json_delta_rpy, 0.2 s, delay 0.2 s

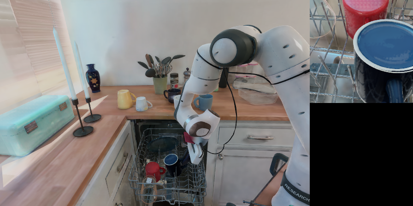R 472 52 -202, 30 32 -90, 78 -62 4, 11. Camera -39 591 473, 75 -54 -39, -61 -79 -6

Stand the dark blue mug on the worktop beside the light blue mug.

{"arm": {"position": {"x": -1.6, "y": -2.4, "z": 42.8}, "rotation": {"roll": -0.1, "pitch": 0.1, "yaw": 0.1}, "grip": 0.00}}
